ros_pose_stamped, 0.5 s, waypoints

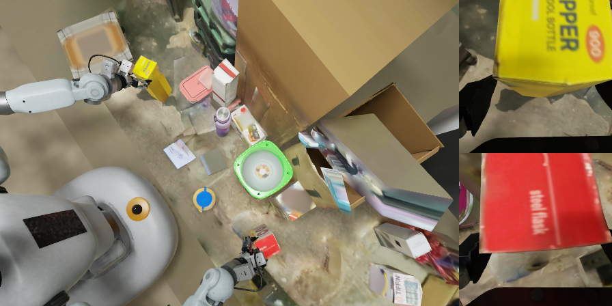R 429 -427 244, 61 -17 -77, -26 -97 1, 92. L 439 490 247, 55 24 -80, 46 -89 5, 92. Camera 434 -171 1361, 10 13 -99, 81 -59 1
right_pose: {position: {x: 0.4285, y: -0.4269, z: 0.2442}, orientation: {x: 0.934, y: -0.121, z: 0.334, w: 0.046}}
right_gripper: {position: 0.0921}
left_pose: {position: {x: 0.4395, y: 0.4899, z: 0.2474}, orientation: {x: -0.920, y: -0.232, z: -0.311, w: 0.052}}
left_gripper: {position: 0.0922}

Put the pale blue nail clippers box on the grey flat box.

right_pose: {position: {x: 0.3669, y: -0.3709, z: 0.2786}, orientation: {x: 0.940, y: -0.049, z: 0.338, w: 0.023}}
right_gripper: {position: 0.0838}
left_pose: {position: {x: 0.3845, y: 0.4375, z: 0.2770}, orientation: {x: -0.944, y: -0.115, z: -0.307, w: 0.028}}
left_gripper: {position: 0.0802}
